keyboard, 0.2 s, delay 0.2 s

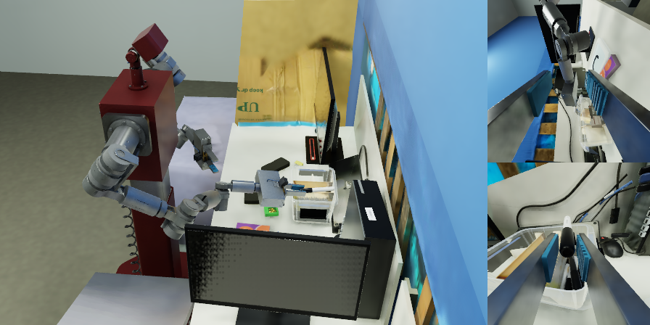R 213 1166 1521, 97 19 15, 12 16 -98, 21. L -112 1133 1640, 43 0 -90, 0 100 0, 42. Camera 1314, 0 56 83, 100 0 0

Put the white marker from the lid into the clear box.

R> d1 r2 x21 L> x1
